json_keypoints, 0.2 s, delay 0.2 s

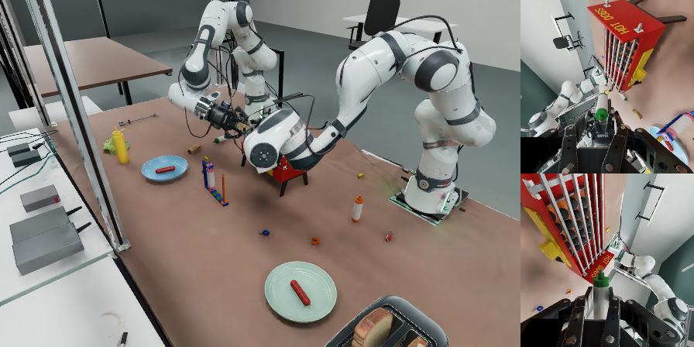R 426 -12 245, -51 80 -33, -53 1 85, 27. L 484 74 279, -52 -80 -31, 50 0 -87, 48. Camera 1126 908 806, -53 -65 -55, -78 63 0
{"right": {"points": [486.4, -107.3, 284.9, 438.1, -12.0, 225.2, 413.1, -11.3, 265.5]}, "left": {"points": [546.4, 169.6, 315.9, 500.6, 74.3, 249.7, 466.6, 74.0, 308.7]}}

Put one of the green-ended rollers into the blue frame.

{"right": {"points": [490.0, -105.5, 281.1, 432.7, -11.3, 232.7, 422.4, -10.8, 250.0]}, "left": {"points": [532.5, 147.1, 309.0, 486.6, 52.8, 241.5, 452.7, 51.7, 300.3]}}
